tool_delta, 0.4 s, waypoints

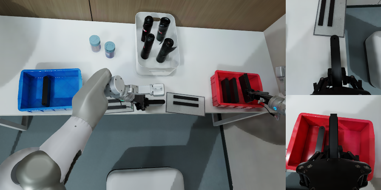R 614 747 276, -6 80 59, 99 0 11, 21. L 134 802 221, 60 80 4, 7 -1 -100, 21. Camera 875, 14 94 30, 99 -15 0

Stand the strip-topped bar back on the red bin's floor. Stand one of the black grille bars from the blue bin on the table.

R502544503491501512488 L505499508498499503488
